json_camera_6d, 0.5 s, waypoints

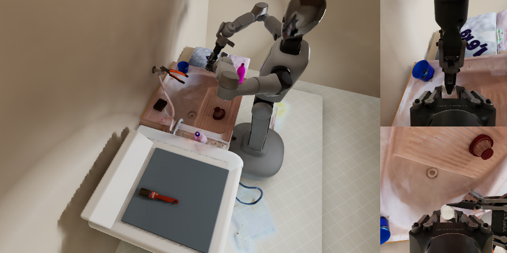R 127 -426 1575, -44 78 45, 11 54 -83, 29. L 125 -421 1569, -28 -18 94, 89 32 32, 29. Camera 1261, 0 -55 -84
{"right": {"position": [0.127, -0.426, 1.575], "rotation": [0.890, 0.320, 0.324, 0.107, 0.543, -0.833], "gripper": 0.029}, "left": {"position": [0.125, -0.421, 1.569], "rotation": [0.360, -0.930, -0.070, 0.891, 0.320, 0.323], "gripper": 0.029}}

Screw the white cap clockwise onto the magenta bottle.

{"right": {"position": [0.128, -0.426, 1.576], "rotation": [0.891, 0.320, 0.323, 0.107, 0.543, -0.833], "gripper": 0.018}, "left": {"position": [0.126, -0.421, 1.569], "rotation": [0.361, -0.930, -0.070, 0.890, 0.321, 0.325], "gripper": 0.043}}
